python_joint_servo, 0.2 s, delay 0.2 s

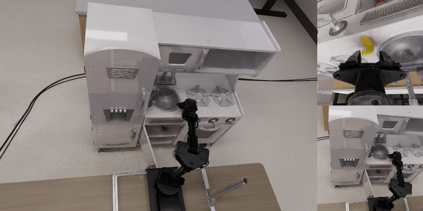R joints -20 -5 28 -1 32 0, 325 -123 45, 54 -21 -81, 35 94 -1, 39. Camera -197 253 876, 52 -24 -82, -14 -97 20
arm.servo_j([-0.356, -0.086, 0.484, -0.019, 0.553, 0.008])
arm.gripper.move(0.039)

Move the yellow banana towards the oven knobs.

arm.servo_j([-0.358, -0.018, 0.496, -0.028, 0.479, 0.024])
arm.gripper.move(0.038)
